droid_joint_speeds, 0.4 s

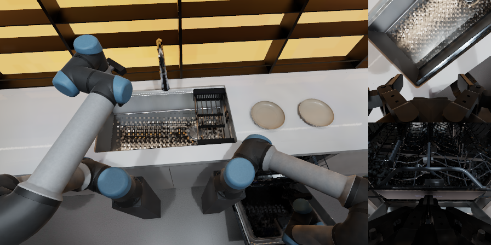R joints -313 -25 119 -142 -54 -147, 3 -660 -252, 80 0 -60, 0 -100 0, 1. L joints -204 -116 115 -88 -89 17, 334 256 316, -1 3 -100, -65 -76 -1, 85. Camera -197 -16 1027, 48 -3 -87, -7 -100 0

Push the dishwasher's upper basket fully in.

[0.07, 0.03, 0.02, -0.04, 0.08, 0.04, 1.00, 0.00, 0.00, 0.00, 0.00, 0.00, 0.00, 0.00]
